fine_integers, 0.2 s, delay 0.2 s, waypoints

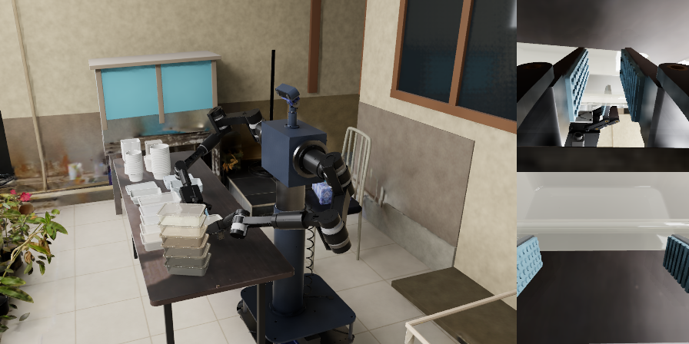R 459 -136 32, -6 82 -57, 100 8 2, 84. L 464 -2 41, 21 -79 -58, 97 25 1, 24. Base. Camera 944 1793 1009, -35 -87 -34, -93 38 0
45882,-13580,3179,-15589,-17122,-8281,8440,46367,-156,4099,14040,18020,-7119,2444,0,0,0

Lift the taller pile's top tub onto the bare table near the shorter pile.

45875,-13522,1757,-15711,-17050,-8365,8440,46347,-206,2719,14043,18027,-7121,2449,0,0,4
